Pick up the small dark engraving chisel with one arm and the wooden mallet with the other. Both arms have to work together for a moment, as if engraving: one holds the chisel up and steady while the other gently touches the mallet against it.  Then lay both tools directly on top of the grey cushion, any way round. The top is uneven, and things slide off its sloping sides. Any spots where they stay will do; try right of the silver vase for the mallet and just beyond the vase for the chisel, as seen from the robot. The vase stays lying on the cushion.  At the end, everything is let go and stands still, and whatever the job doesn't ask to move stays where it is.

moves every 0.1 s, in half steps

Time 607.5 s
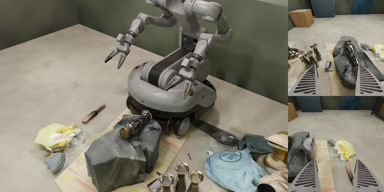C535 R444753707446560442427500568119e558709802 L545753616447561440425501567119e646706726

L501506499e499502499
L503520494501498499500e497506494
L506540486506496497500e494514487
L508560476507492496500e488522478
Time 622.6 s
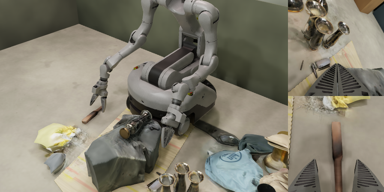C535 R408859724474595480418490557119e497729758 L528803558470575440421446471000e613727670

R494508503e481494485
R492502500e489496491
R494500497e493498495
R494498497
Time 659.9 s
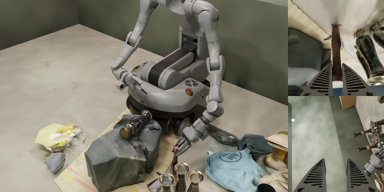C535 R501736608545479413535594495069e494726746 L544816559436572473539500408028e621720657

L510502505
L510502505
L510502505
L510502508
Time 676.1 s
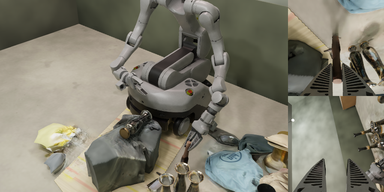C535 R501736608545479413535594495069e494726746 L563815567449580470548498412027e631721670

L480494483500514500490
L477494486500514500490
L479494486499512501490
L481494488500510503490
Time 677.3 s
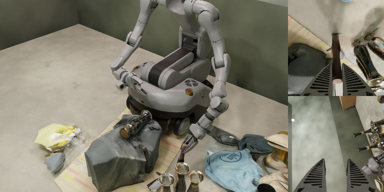C535 R501736608545479413535594495069e494726746 L556815563445581480531498405027e628716656

L488496492499506501490
L490500492e498488480
L490500492500504500490
L493500490
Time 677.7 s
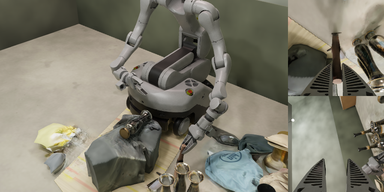C535 R501736608545479413535594495069e494726746 L555816563445582482528498404027e628714653

L493498493
L495502494
L496502496
L495500494
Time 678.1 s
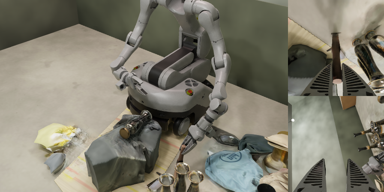C535 R501736608545479413535594495069e494726746 L555817563445582482527498404027e627714652

L495498494
L494498497
L497498497
L497498497
L496498498
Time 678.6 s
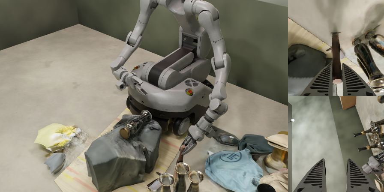C535 R501736608545479413535594495069e494726746 L555817562445581482528498404027e627714652

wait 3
L501500499
L503502500
L506502500500496500490
L507500502
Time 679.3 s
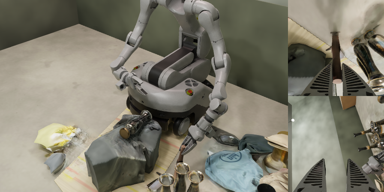C535 R501736608545479413535594495069e494726746 L555816562445581481529497404027e627714652

L511502506501494501490
L511504506501492501490
L512506508501492499490
L511504509501494499490
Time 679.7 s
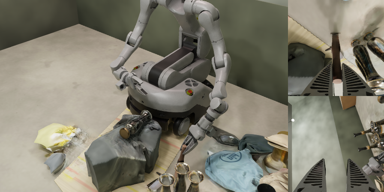C535 R501736608545479413535594495069e494726746 L556816562445581479533497406027e628715655

L512504508501494499490
L514506506500492500490
L514504506500492500490
L511506509501494499490
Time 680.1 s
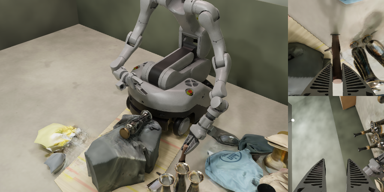C535 R501736608545479413535594495069e494726746 L558816563446581476537497407027e629716658

L511504509503492500490
L514504506501492499490
L514504509500492500490
L514504509500492500490
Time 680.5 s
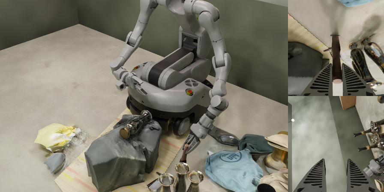C535 R501736608545479413535594495069e494726746 L560816563447581473542497409027e630718661

L515506511501492499490
L514506509503492500490
L515506511503492500490
L515506511501492499490
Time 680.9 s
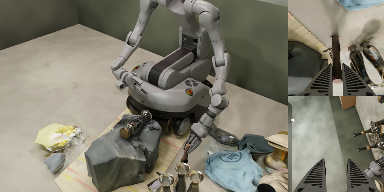C535 R501736608545479413535594495069e494726746 L562816564449581471546498411027e631719665

L515504511501490499490
L515504511500490500490e496514528
L515506511500492500490
L515508513501492499490
